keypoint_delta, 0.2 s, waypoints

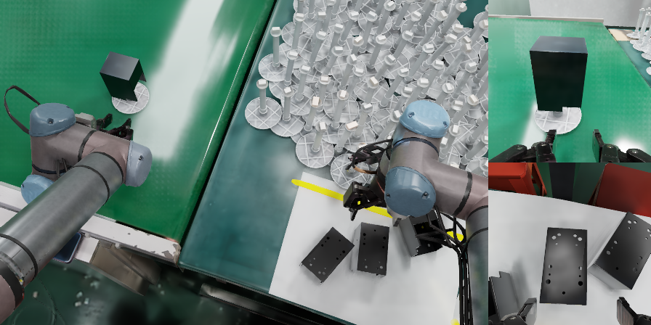R 277 992 275, -8 95 -29, -99 -4 14, 87. L -298 1005 516, 24 59 77, 96 0 -29, 44. Camera 1099, 0 93 38, 100 0 0

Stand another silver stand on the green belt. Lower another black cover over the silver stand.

R513499492507492485499500494 L500500500496500501504500499
